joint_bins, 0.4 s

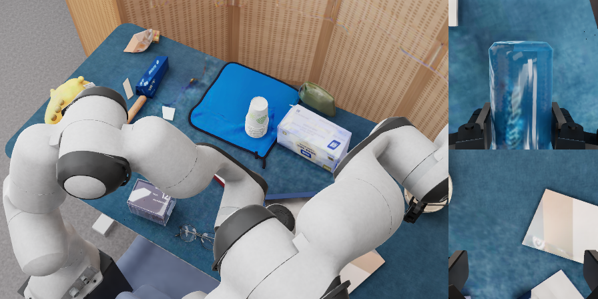R joints -7 0 -16 -119 -1 120 25, 505 -463 288, 0 -2 -100, -100 3 0, 85. L joints -36 22 -24 -130 18 149 -8, 262 -212 58, 0 1 -100, -94 34 0, 39. Camera -118 -309 1319, 43 26 -86, 52 -86 0

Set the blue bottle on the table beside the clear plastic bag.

128 128 128 128 128 128 128 255 124 135 133 129 132 133 125 0
